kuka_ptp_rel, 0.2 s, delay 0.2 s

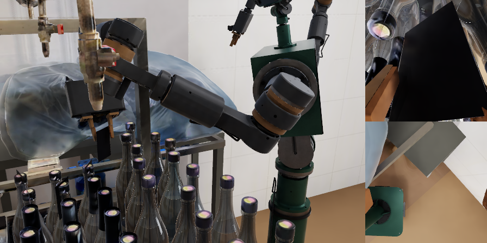R joints 107 43 100 99 -48 75 13, 327 -492 448, 37 3 -93, 2 -100 -2, 72. L joints -42 68 25 -76 -122 114 -5, 482 402 286, -35 32 -88, -67 -74 0, 37. Base. Head 34 40. Camera -2 1135 606, 32 -89 -31, -94 -34 0

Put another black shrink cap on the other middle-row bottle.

L: PTP_REL {A1 -0.51, A2 -0.37, A3 0.04, A4 2.41, A5 3.57, A6 1.01, A7 8.04}
L: GRIP(31.0)
